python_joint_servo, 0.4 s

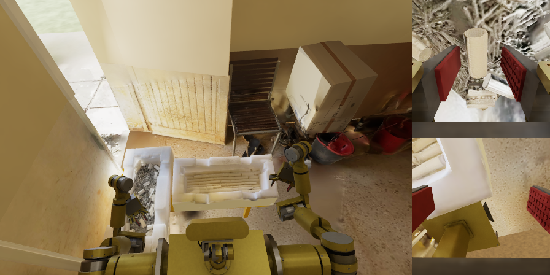R joints -52 91 -102 107 26 -146 -127, 416 -391 191, -9 12 -99, -37 -92 -8, 83. L joints -107 -87 98 -115 -27 142 -61, 307 412 77, -26 -17 -95, 57 -82 -1, 41. Camera -112 16 1328, 63 0 -77, -4 -100 -3
right.servo_j([-0.913, 1.585, -1.779, 1.874, 0.447, -2.544, -2.223])
right.gripper.move(0.083)
left.servo_j([-1.859, -1.516, 1.707, -2.006, -0.480, 2.480, -1.061])
left.gripper.move(0.041)

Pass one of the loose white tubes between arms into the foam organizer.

right.servo_j([-0.876, 1.638, -1.684, 1.827, 0.467, -2.553, -1.954])
left.servo_j([-1.849, -1.499, 1.720, -2.010, -0.509, 2.465, -1.084])
left.gripper.move(0.024)
